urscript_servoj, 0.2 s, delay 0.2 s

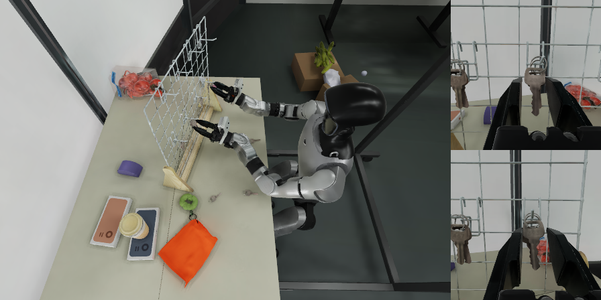R joints -20 -38 3 8 35 -18 -15, 399 -274 234, 90 -14 42, -15 -99 0, 24. L joints -60 -1 -44 32 -20 -9 46, 432 -72 235, 93 -15 33, -16 -99 -1, 24. Camera 276 420 885, 6 -52 -85, -99 -11 0
servoj([-0.3564, -0.6562, 0.0522, 0.1329, 0.6098, -0.3201, -0.2542]) # right
rq_move(181) # right
servoj([-1.0471, -0.0229, -0.7693, 0.5650, -0.3533, -0.1612, 0.8001]) # left
rq_move(180) # left

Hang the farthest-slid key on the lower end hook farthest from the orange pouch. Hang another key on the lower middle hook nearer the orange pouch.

servoj([-0.3573, -0.6553, 0.0531, 0.1329, 0.6085, -0.3201, -0.2542]) # right
rq_move(139) # right
servoj([-1.0472, -0.0214, -0.7701, 0.5662, -0.3566, -0.1643, 0.7923]) # left
rq_move(138) # left
